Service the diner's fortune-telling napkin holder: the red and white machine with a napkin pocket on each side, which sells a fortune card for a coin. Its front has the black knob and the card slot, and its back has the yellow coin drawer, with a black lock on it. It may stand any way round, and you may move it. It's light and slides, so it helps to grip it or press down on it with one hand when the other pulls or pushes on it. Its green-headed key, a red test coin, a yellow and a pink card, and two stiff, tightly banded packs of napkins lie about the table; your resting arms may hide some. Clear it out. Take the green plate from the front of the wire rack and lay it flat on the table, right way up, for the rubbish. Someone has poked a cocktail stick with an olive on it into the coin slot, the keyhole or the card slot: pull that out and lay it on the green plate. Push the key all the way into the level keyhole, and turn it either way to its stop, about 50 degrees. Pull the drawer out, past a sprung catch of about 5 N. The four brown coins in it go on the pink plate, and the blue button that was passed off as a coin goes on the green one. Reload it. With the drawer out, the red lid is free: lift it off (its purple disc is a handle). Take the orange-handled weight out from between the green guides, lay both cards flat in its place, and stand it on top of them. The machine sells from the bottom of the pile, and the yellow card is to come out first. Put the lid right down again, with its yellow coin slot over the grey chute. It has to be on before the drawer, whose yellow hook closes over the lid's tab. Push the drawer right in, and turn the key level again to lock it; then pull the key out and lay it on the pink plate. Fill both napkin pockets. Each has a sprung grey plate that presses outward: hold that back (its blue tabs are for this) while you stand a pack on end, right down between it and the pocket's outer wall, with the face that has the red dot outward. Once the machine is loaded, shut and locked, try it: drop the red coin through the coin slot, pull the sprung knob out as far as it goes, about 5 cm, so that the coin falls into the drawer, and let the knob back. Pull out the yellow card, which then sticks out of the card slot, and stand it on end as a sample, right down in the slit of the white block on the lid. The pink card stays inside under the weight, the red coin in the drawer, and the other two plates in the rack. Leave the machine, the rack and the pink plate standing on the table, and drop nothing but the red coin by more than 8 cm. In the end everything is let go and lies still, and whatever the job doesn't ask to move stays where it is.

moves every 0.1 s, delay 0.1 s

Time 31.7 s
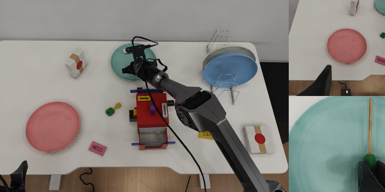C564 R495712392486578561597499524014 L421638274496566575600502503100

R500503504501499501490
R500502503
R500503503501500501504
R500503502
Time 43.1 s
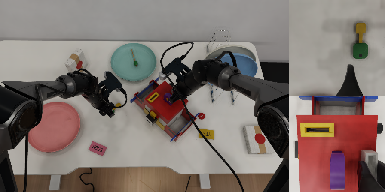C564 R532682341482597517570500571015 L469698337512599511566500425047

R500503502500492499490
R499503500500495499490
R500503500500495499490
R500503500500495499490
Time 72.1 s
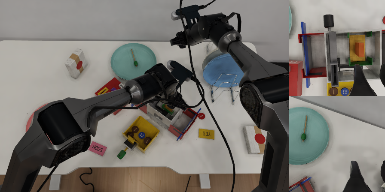C564 R538666388486587547594497534035 L526676335521595522577498436029

L507496501
L505496499
L503496498
L503496498
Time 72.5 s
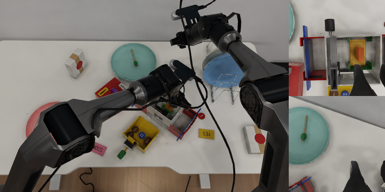C564 R538666388486587547594497534035 L528676336519595524578500437029

L503497498
L503496498
L503497498
L502497499
L501497500
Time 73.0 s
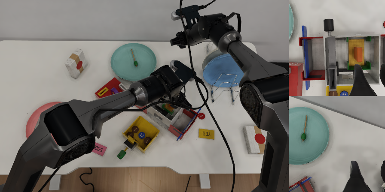C564 R538666388486587547594497534035 L528676335519595524578501437029

L500498500
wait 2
L501513505
L502527510
L502530511
L503532512
L504529513
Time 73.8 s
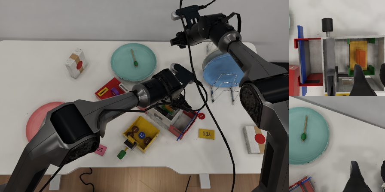C564 R538666388486587547594497534035 L529683337518595524578501437029

L505524512
L504520511
L502512509
L501506507
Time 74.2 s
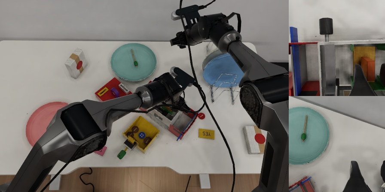C564 R538666388486587547594497534035 L530690338518595524578501437029

L501503506
L501502506
L500502506501500499477
L500503506501500499477
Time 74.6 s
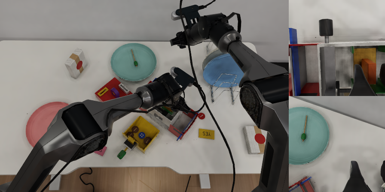C564 R538666388486587547594497534035 L530690339519595524578500437022

L499503505501500499491
L499502503
L499502502
L499503500
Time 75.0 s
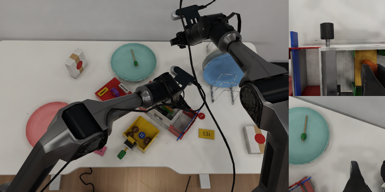C564 R538666388486587547594497534035 L531690340520595525578500437010

L499496498
L500489497
L499482498
L498474498
L499462498
L499454498
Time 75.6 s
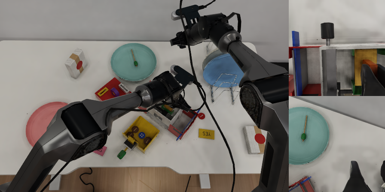C564 R538666388486587547594497534035 L530686340519595525578501437010

L500463498
L501476497
L501487496
L501491496
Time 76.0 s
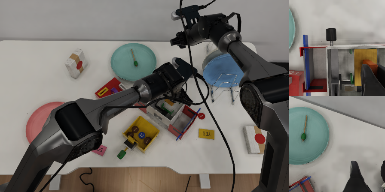C564 R538666388486587547594497534035 L530679340519595526578501437010

L501491496
L502491496
L502492497
L502494497
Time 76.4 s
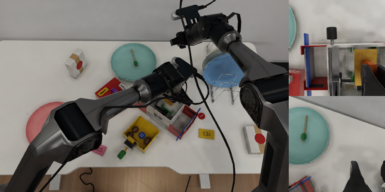C564 R538666388486587547594497534035 L530678340519595525578501437010

L502496497
L502499497
L501500498
hold
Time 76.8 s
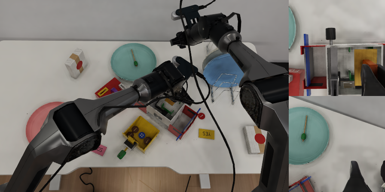C564 R538666388486587547594497534035 L530677340520595525578501437010

hold
hold
L488493505500497500491
L476486510500495499491
L471484512500494499491
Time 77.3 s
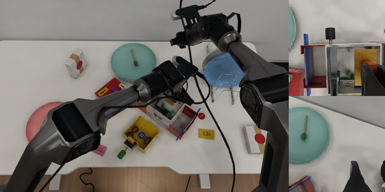C564 R538666388486587547594497534035 L529675339520595525578500437010

L465487516501493500491
L461490517501492500491
L471495513501494500491
R505507487497495497521 L472503514501493499491
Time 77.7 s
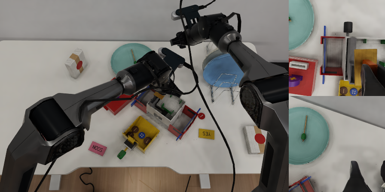C564 R538666388486587547594497534035 L519669343518595526582500443010

R509513474495490494521 L470510515501493500491
R509513471495488493510 L472512515500493500491
R511512470495487493500 L469517516500493500491
R513512469495486493500 L467521517500492501491
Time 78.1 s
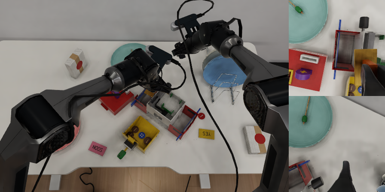C564 R540671380487591540590494544055 L510671346516595527586500449010

R512510472495487494500 L471521515500493501491
R512511470495487493500 L481514510501495500491
R512513467494486492500 L490507507
R511511471495488493500 L495504505
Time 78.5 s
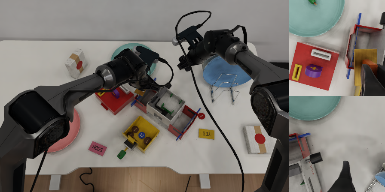C564 R543675369488594532581491557055 L502676349514595527589500454010

R512512470495486493500 L497502505
R513513467494485492500 L496502505
R512512471495486493500 L496502504
R512513469494486492500 L496502504
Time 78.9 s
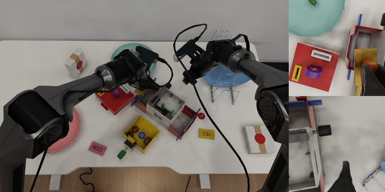C564 R547681356491597522569490572055 L502677349514595528589500455010

R514514467494485491500 L497502502
R513512470495487492500
R513513469495486492500
R513514467494485492500
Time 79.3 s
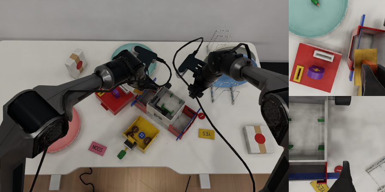C564 R551685347496599516559490580055 L501677350514595528589500455010

R511512470495486492500
R511513468494485492500
R511514466494484491500
R510512470495485492500
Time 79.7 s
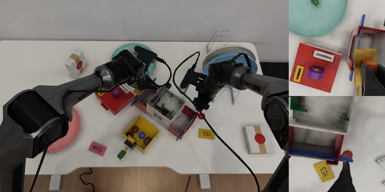C564 R556690336502600509545491589055 L501677350514595528589500455010

R511513469494485492500
R511513469494485493500
R511512470494486493500
R507507480496490495500
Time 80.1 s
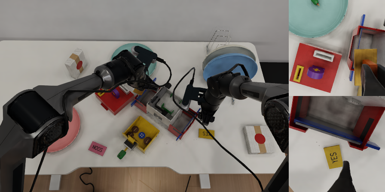C564 R560695324510599502529495596055 L501677350514595528589500455010

R506506484497491496500
R506505485498492496500
R506506484497492496500
R505505485497493496500
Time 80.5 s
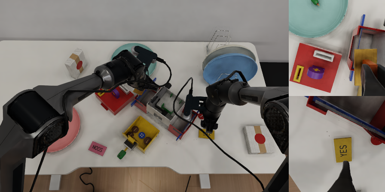C564 R562697320513599501521497598055 L501677350514595528589500455010

R504504488498495497500
R504503489498495497500
R504503490498496497500
R504503490498496497500
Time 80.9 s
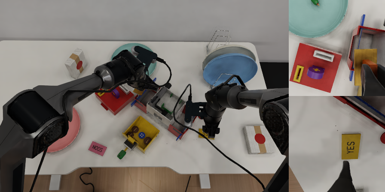C564 R563698317516599500515498599055 L501677350514595528589500455010

R504503490498496497500
R503502492498497498500
R503501494
R502501496
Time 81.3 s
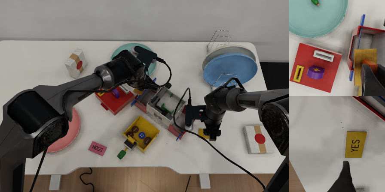C564 R564699315518598499512499599055 L501677350514595528589500455010

R502500496
R502500496
R502500496
R501500497
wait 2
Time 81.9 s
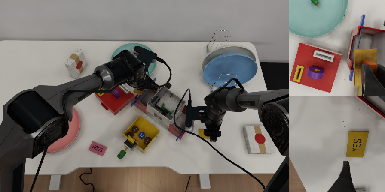C564 R564699314518598499511499599055 L501677350514595528589500455010

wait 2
R503515500500502500500
R505529499500503500500
R506533498500504500500
R506535498
